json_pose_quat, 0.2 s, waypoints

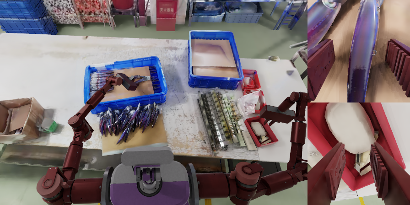R 412 -769 122, 0 -1 -100, -33 -94 1, 24. L 841 110 84, 50 -51 -70, -76 -65 -7, 49. Camera -144 -26 1221, 57 0 -82, -3 -100 -2
{"right": {"position": [0.412, -0.769, 0.122], "rotation": [0.004, 0.986, -0.166, 0.000], "gripper": 0.024}, "left": {"position": [0.841, 0.110, 0.084], "rotation": [0.132, 0.833, -0.397, 0.362], "gripper": 0.049}}

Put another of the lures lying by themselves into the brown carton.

{"left": {"position": [0.841, 0.110, 0.080], "rotation": [0.133, 0.834, -0.393, 0.363], "gripper": 0.006}}
